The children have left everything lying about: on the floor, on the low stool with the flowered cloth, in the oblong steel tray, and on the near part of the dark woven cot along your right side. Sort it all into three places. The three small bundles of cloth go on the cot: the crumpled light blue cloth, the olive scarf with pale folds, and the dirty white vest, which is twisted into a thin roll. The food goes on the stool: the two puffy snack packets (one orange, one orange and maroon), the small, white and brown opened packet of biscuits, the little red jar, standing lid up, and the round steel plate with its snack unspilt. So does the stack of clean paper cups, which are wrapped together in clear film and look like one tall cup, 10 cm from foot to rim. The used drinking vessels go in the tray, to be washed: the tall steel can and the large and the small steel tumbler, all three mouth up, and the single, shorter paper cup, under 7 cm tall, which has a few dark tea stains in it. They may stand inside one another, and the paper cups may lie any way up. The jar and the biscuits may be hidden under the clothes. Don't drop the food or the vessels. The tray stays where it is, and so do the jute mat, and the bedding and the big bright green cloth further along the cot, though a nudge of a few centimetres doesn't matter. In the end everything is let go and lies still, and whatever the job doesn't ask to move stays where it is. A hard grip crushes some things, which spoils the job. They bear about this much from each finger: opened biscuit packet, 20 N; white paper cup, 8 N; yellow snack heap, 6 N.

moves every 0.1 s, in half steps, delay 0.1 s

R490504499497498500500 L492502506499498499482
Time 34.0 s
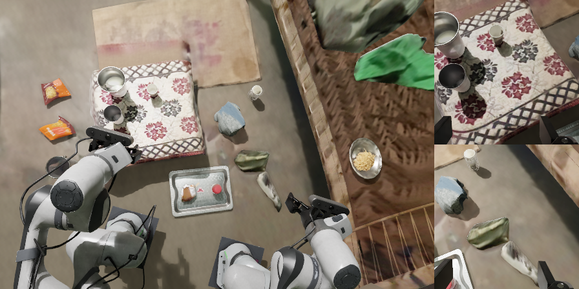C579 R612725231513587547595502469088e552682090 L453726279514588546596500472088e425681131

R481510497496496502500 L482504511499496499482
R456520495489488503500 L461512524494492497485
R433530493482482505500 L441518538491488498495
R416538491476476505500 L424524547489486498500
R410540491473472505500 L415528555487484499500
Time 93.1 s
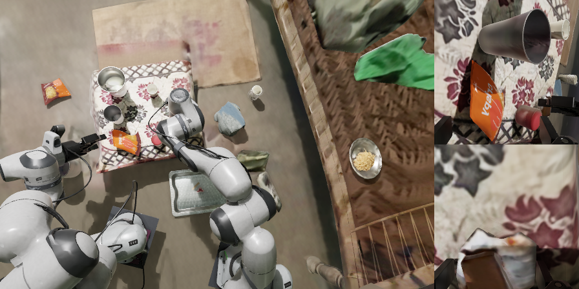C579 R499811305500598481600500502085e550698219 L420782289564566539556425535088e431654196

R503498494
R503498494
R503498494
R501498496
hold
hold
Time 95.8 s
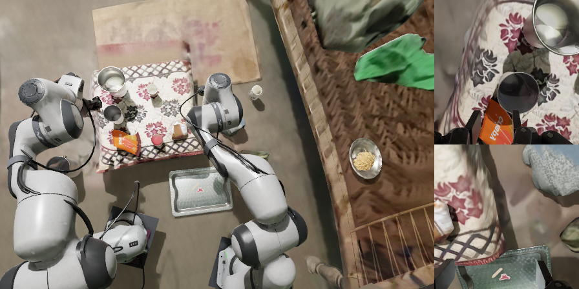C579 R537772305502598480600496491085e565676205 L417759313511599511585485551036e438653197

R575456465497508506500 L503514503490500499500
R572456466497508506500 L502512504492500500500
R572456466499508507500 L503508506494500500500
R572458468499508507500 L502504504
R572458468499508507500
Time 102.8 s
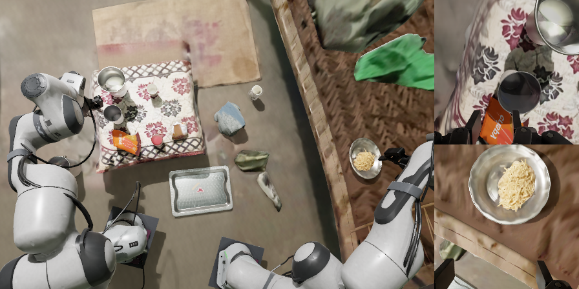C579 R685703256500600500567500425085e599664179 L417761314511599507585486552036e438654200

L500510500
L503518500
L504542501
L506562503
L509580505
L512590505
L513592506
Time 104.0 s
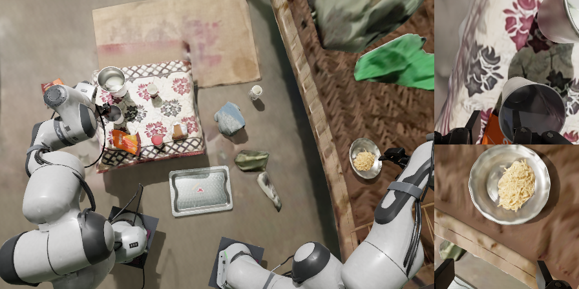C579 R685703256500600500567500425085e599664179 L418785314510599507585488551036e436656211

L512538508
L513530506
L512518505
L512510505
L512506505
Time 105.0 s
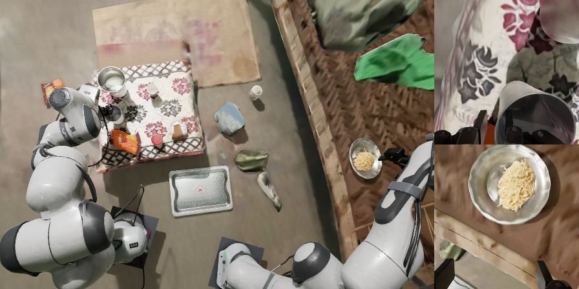C579 R684704256500600500567500425085e599663179 L419790315511599507585487551009e436657215

L506502503499500499488
L501502501499500499495
L500502500500500500495
L500502500500500500495
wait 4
L497494500
L497486500
L497466500
L497448500
L499424499
L498404496
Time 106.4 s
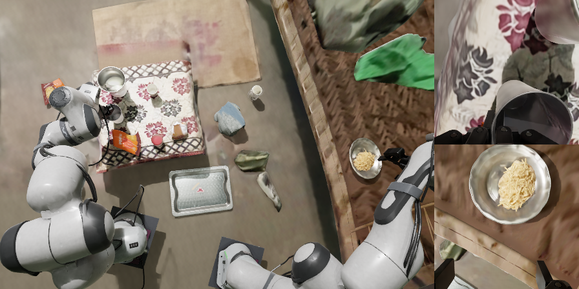C579 R684704256500600500567500425085e599663179 L420788316512599508585486551006e436657214

L497408492
L495422487
L492446485
L491466483494498503495
L491476483494496503495
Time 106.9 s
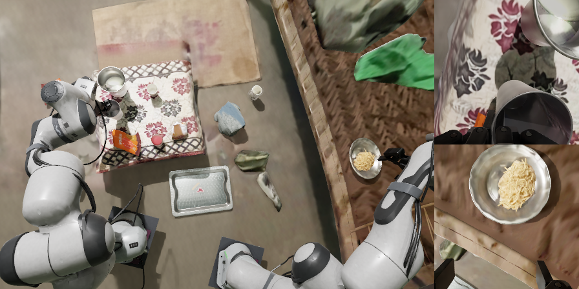C579 R684704256500600500567500425085e599663179 L421778317514599509585484550006e437656209

L489480485496496504495
L490480488496496504495
L490480488496496504495
L491480489
L494482492
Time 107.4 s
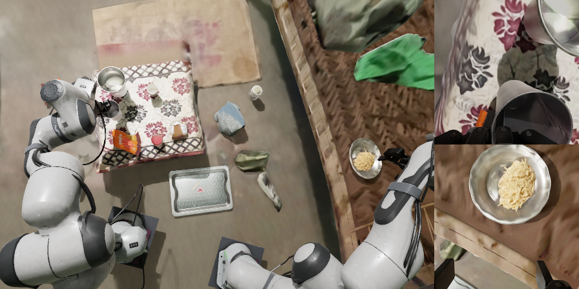C579 R684704256500600500567500425085e599663179 L420776316512599507585486551006e437655208

L497490494
L497496497
hold
L500506500
L503506500
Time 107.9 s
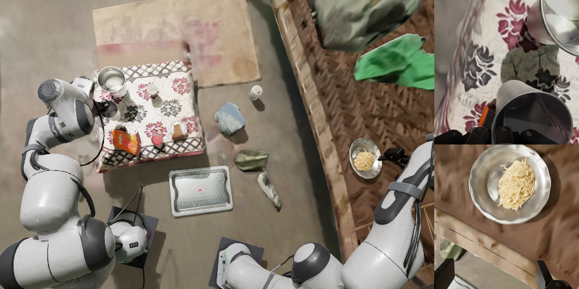C579 R684704256500600500567500425085e599663179 L419775315512599507584486552006e437655207

L503506500
L503506500
L503506500
L503506500
L501504501
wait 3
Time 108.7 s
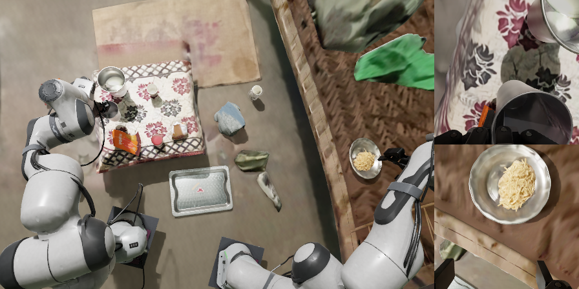C579 R684704256500600500567500425085e599663179 L420775315512599506585487552006e437655206

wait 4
L508494500501504501495
L517490496501506501495
L540480485501514501495
L558472475501520499495
L575464460501528499495
L584462447500532500495
L588462439500534500495
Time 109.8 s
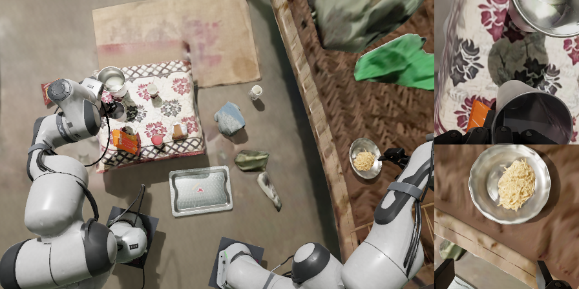C579 R684704256500600500567500425085e599663179 L431772313512599506591487540006e439654202

L589464435500536500495
L586470432500536500495
L585474431499538499495
L583480430499538499495
L583484430499540499495
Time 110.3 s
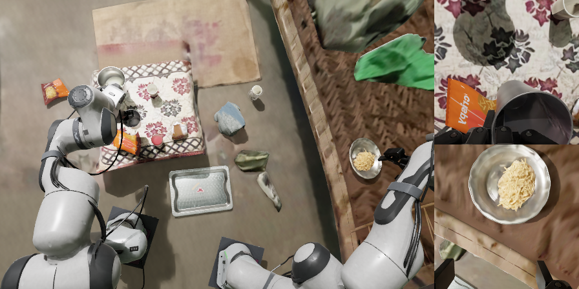C579 R684704256500600500567500425085e599663179 L447768304513599502597487519006e441653193

L583488430499540499495
L585490428500540497495
L585492428500542497495
L583496427500542497495
L583498427498542496495
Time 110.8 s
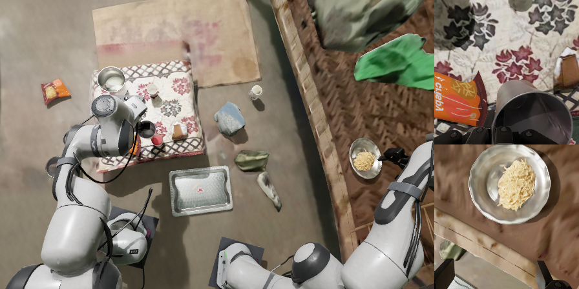C579 R684704256500600500567500425085e599663179 L461769295512599500599488496006e442653187

L583502427498542496495
L582506426498542496495
L579510426498542496495
L577512424498542496495
L575516427500542494495
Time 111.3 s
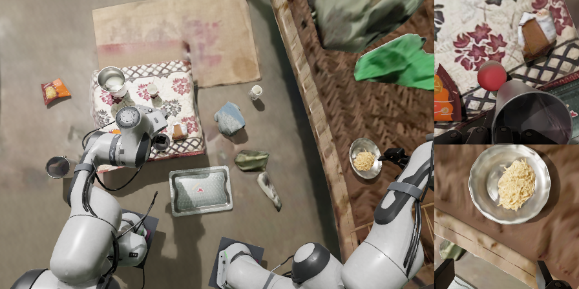C579 R684704256500600500567500425085e599663179 L477772283511599495594488468006e442653183

L573518429501542496495
L572522430501544496495
L571526432503542494495
L571528434503542494495
L568532435503542494495
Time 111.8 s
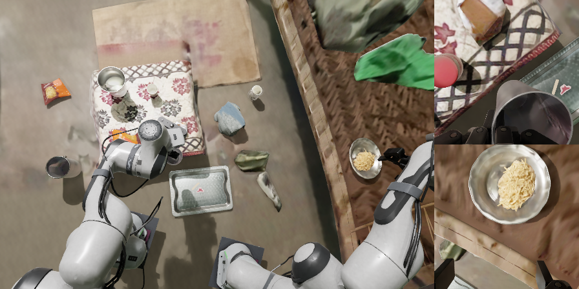C579 R684704256500600500567500425085e599663179 L491777271509599491582487444006e442653181

L566536436503542494495
L565540438503540494495
L564544439501540496495
L564546439501540496495
L564550439500538497495
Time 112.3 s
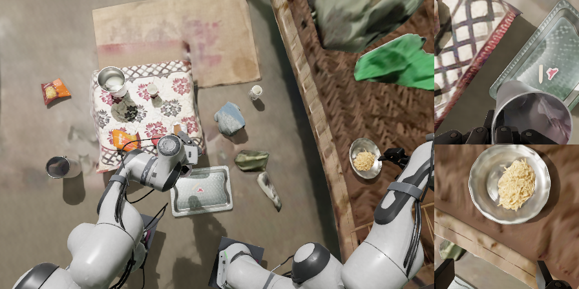C579 R684704256500600500567500425085e599663179 L502784260507599489564487424006e443653182

L562552438500538497495
L561554439498536496495
L559554438498536496495
L558556439498534496495
L557558438498534496495
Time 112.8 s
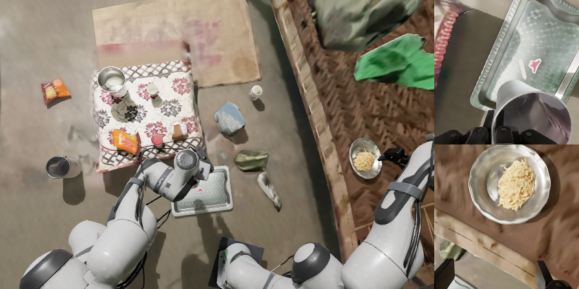C579 R684704256500600500567500425085e599663179 L512794248504599488545488412006e448653188

L557560438498532496495
L555560437498530496495
L552562437498528496495
L551564438498520496495
L551564438498512496495
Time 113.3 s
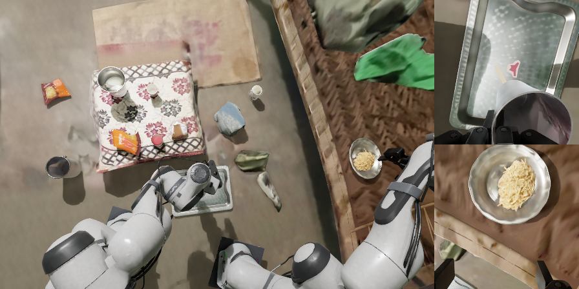C579 R684704256500600500567500425085e599663179 L521803238503599488530488405006e454654195

L547568440497504497495
L543568444
L532552459
L523550475
L518546489
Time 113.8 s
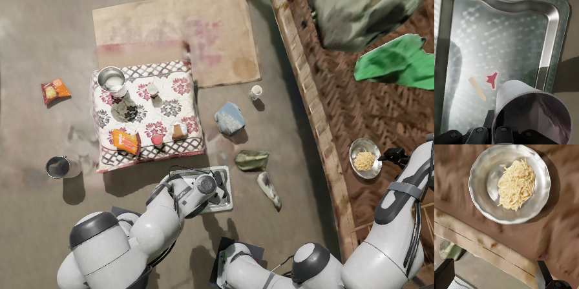C579 R684704256500600500567500425085e599663179 L527815229503599487527486405006e463658204

L515544495
L514534497
L513530501
L511526502
L511522502
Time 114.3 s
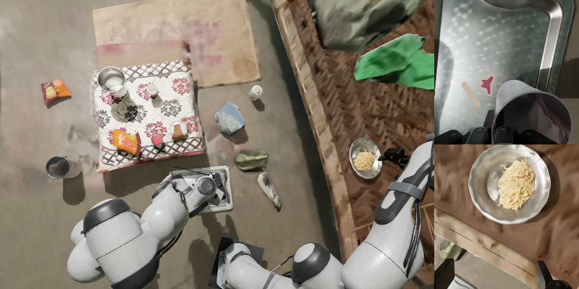C579 R684704256500600500567500425085e599663179 L527821228503599486527486405006e467660210

L510522501
L510516501
L510516501
L509516502
L509514502
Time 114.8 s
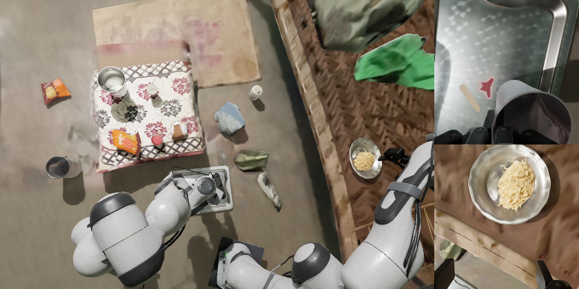C579 R684704256500600500567500425085e599663179 L527824228503599486527486405006e470662213

L509510502
L509504502
L509502502501498499523
L509500502501498499523
L507500501501498499521
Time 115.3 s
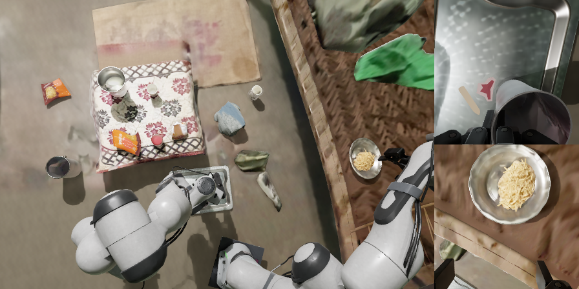C579 R684704256500600500567500425085e599663179 L528826228504599487527486405017e471663214

L504500501500500500511
hold
hold
hold
hold
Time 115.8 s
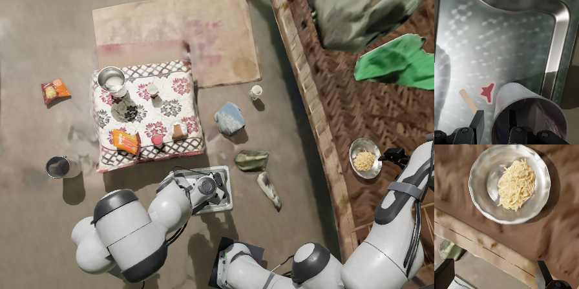C579 R684704256500600500567500425085e599663179 L529826229504599487527486405029e470662213

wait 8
L499490501
L499480501
L496450504
L493422507
L488394516500500500507
L483376522501500499507
L468386538501502499505
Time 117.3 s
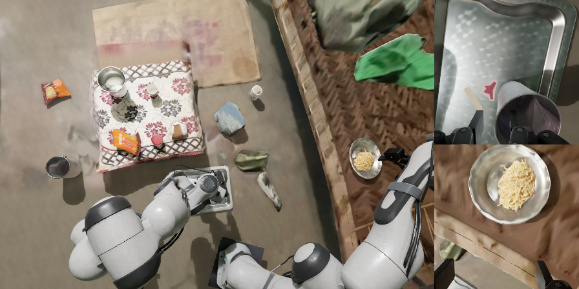C579 R684704256500600500567500425085e599663179 L529816231503599486528486405036e465659208

L454404550
L445428558503498500500
L438444562503496500500
L436454564504492501500
L436458564506490503500
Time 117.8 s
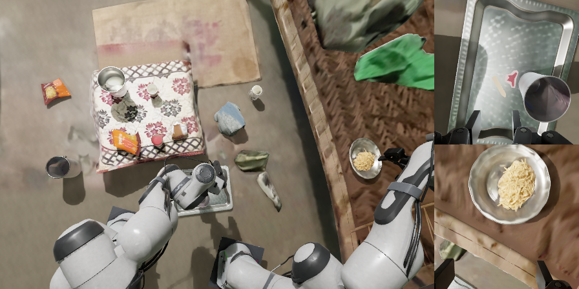C579 R684704256500600500567500425085e599663179 L523802243504599489531488406036e455655197

L435458565507490504500
L435458565509490505500
L436456567509488505500
L438456568509486505500
L441456568509484505500
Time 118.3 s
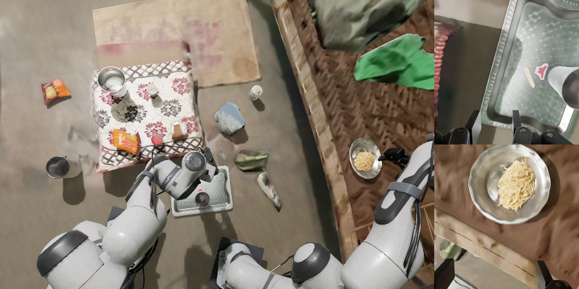C579 R684704256500600500567500425085e599663179 L511796259502600495540494408036e451654194

L442456569510482507500
L445458569510482507500
L445458569509480508500
L446458568509480508500
L445458569509480508500
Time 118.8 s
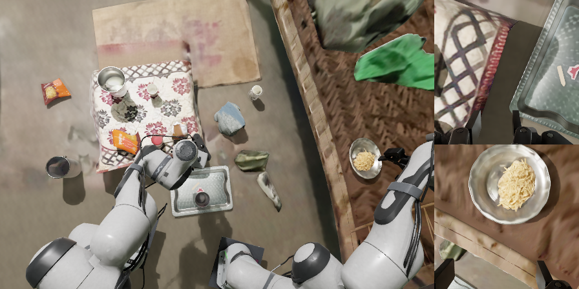C579 R684704256500600500567500425085e599663179 L503790272499600501549501413036e448653193

L447460570509480508500
L446460568509480508500
L446462568509480508500
L448462569509480508500
L448462569508480510500
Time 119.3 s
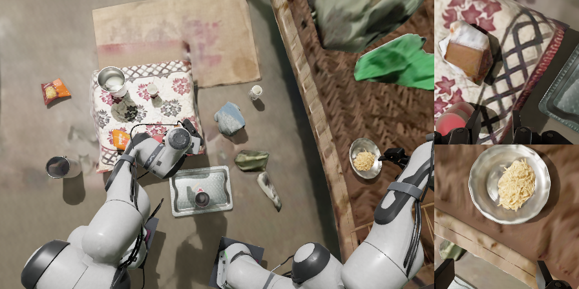C579 R684704256500600500567500425085e599663179 L492782287493599508561511421036e447653193

L448464569508480510500
L449466570508480510500
L452470570506480508500
L452472570506482508500
L451474572505482510500
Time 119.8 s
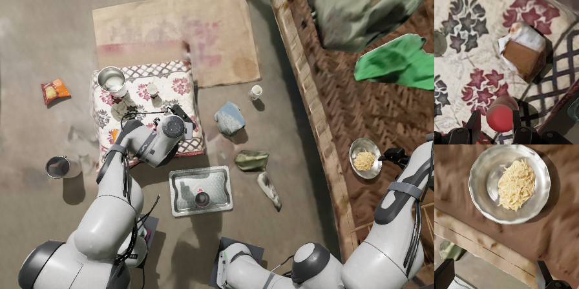C579 R684704256500600500567500425085e599663179 L482776300487598514568519430036e447653195

L451474572505482510500
L452474573503482508500
L452474573503482508500
L452474573503482508500
L452474573503484508500
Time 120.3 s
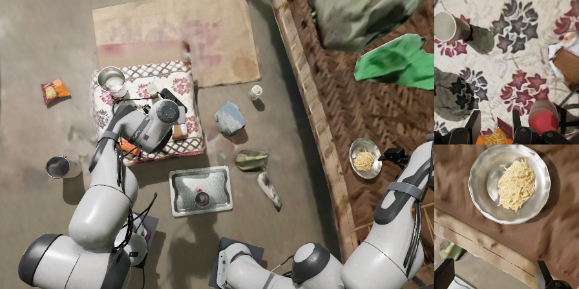C579 R684704256500600500567500425085e599663179 L470768315479596517575527440036e447654201

L454474571503484508500
L452476570503484508500
L451476572503484508500
L451476572502486507500
L452476573502486507500
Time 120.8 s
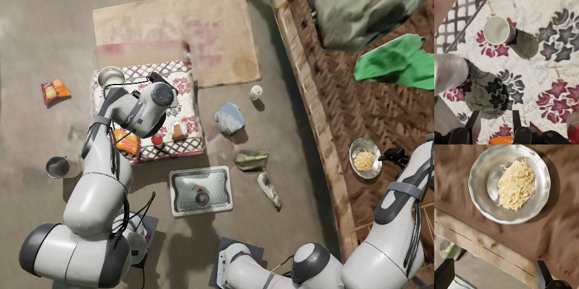C579 R684704256500600500567500425085e599663179 L461762326472594519579534448036e446655207

L454476571502488507500
L459480566500488506500
L470488551500492503500
L476492544
L482496535
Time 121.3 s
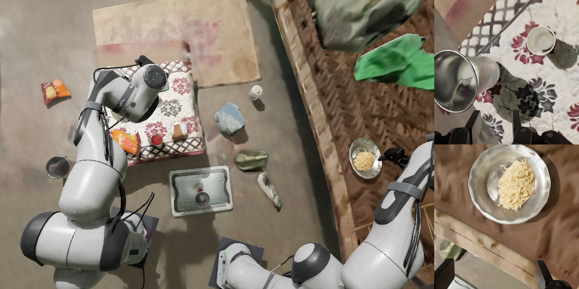C579 R684704256500600500567500425085e599663179 L452757337468593519581538455036e445657214

L483496531
L487496526
L488498522496502502500
L494502516494504500500
L495504514494504500500
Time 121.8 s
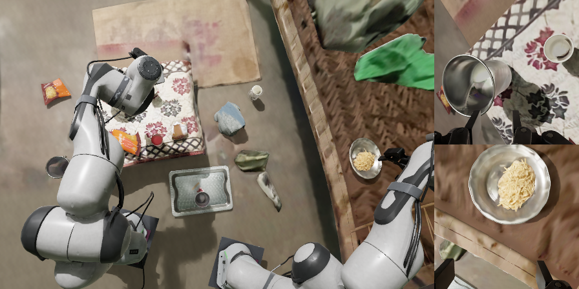C579 R684704256500600500567500425085e599663179 L448755342466592520582539458036e445658217

L495504514494504500500
L494504516494506500500
L495504514494506500500
L498506509493506499500
L500506506493506499500
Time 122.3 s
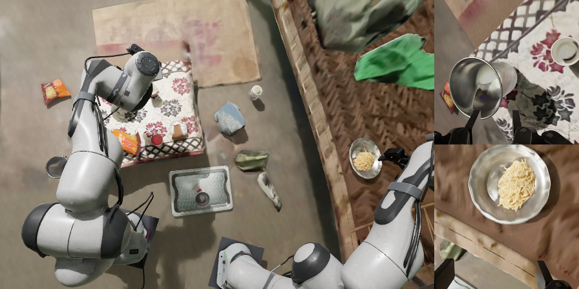C579 R684704256500600500567500425085e599663179 L446754344466592519582539458036e445658218

L503508503494506497500
L507508501494506497500
L507510501494506497500
L508510500494506497500
L508508500496504499500
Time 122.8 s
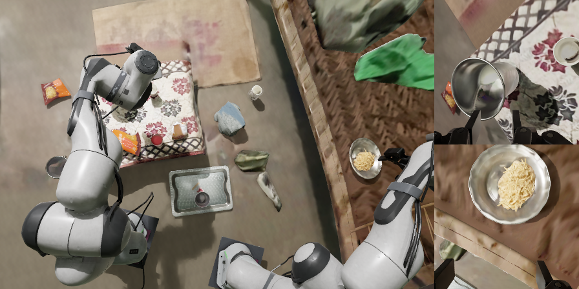C579 R684704256500600500567500425085e599663179 L445754345466592519581539457036e445659219

L507506498
L507504498
L508502497
L506500497
L504500498
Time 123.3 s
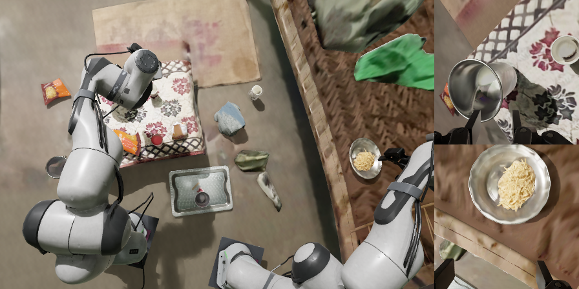C579 R684704256500600500567500425085e599663179 L446755345467593518581538455036e445659220

hold
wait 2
L497508500
L493516502
L486536506
L479556511
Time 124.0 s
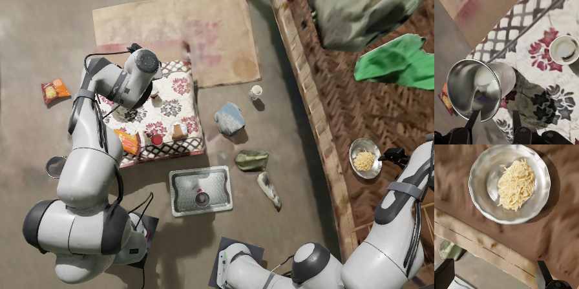C579 R684704256500600500567500425085e599663179 L445757344467593517581537455036e444660222

L472574515
L468584523
L466588523506502500500
L463586523507502501500
L467578521506502503500
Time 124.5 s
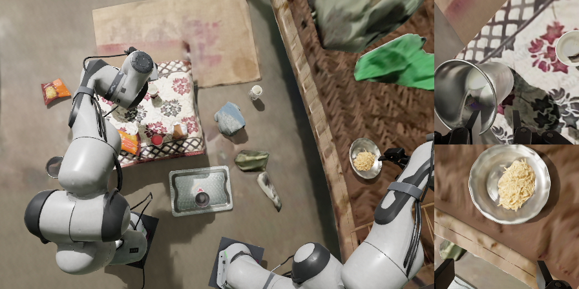C579 R684704256500600500567500425085e599663179 L441770347468594515582535455036e443662227

L471570520507502504500
L477556517509502502500
L481546515509502502500
L484532512509500502500
L485524511510500504500
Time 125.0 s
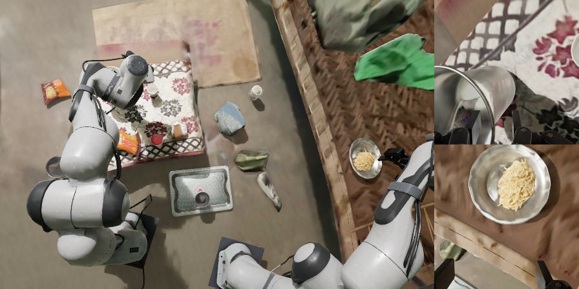C579 R684704256500600500567500425085e599663179 L437781349469594514582534454036e442666233

L489514509510500504500
L493508507510500504500
L495506506507500504500
L496504504507500504500
L496504504507500504465
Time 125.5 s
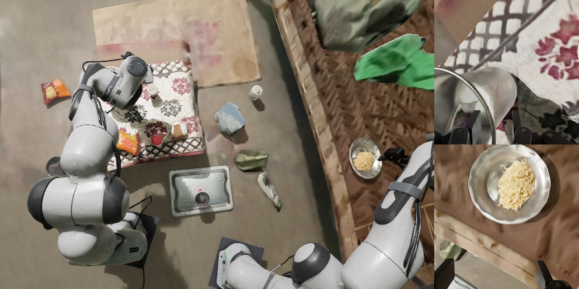C579 R684704256500600500567500425085e599663179 L437782349468594515582535454036e442666234

L496504504507500504465
L497504503506500503468
L500504500504500501479
L501502499503500500489
L504502496501502499493
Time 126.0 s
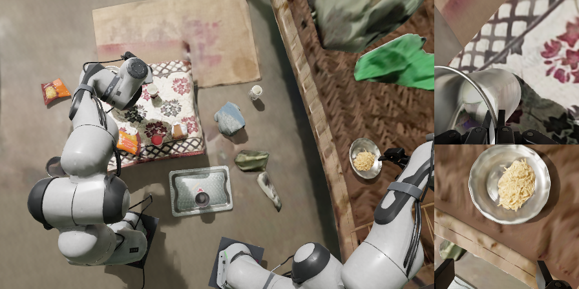C579 R684704256500600500567500425085e599663179 L435783351467593518581537456008e442666234

L504502496500502500493
L504502496500502500493
L504502496
L504502496
L504502496
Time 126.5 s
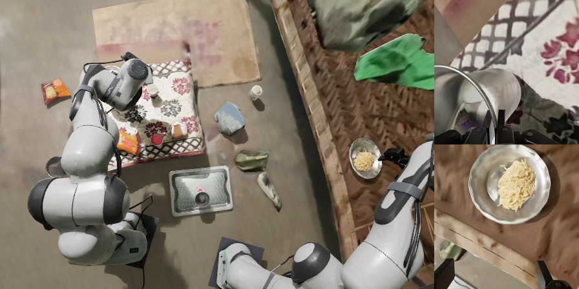C579 R684704256500600500567500425085e599663179 L436783350467593518581538455008e442666234

L504502496
L504494496
L503486497
L501468496
L501448496
L500424497
L497400497
L493396499
